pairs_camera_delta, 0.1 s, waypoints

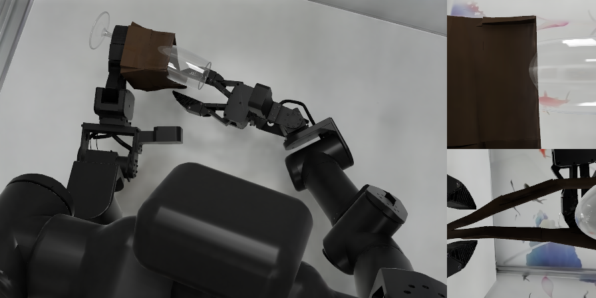R -86 -135 1199, -92 -36 17, 38 -91 16, 42. L -183 -210 1041, 9 -99 9, 4 10 99, 8. Camera 1301, 0 -18 -98

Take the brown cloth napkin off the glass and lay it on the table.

R: position x=+0 y=+1 z=+1 rotation rx=-0.4 ry=-0.1 rz=+0.2 grip=-29 | L: position x=+0 y=+1 z=+0 rotation rx=-0.1 ry=+0.0 rz=+0.0 grip=-7
